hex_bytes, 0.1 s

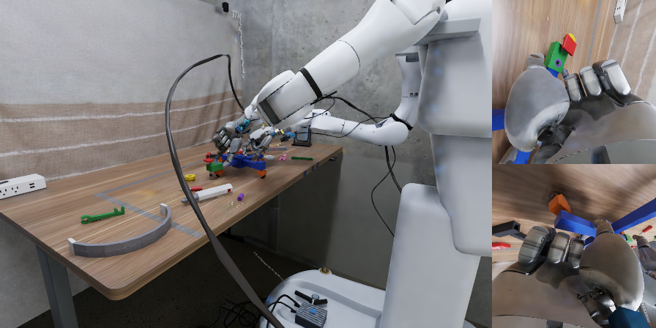R 19 281 1109, -31 89 -33, 73 0 -69, 24, tips -48 -146 233, -46 -178 233, -20 -142 134, 1 -143 131, 21 -149 123. L -103 270 985, -53 68 -51, -69 1 72, 48, tips -70 137 220, -69 196 221, -32 149 122, -11 151 120, 9 157 112. Camera 329, 0 27 96, 100 0 0

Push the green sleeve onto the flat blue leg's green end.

800800800800800800FFF800800800800800800800800800800800800800800800806803761800800800793800800800800800800800800800800800800800800800
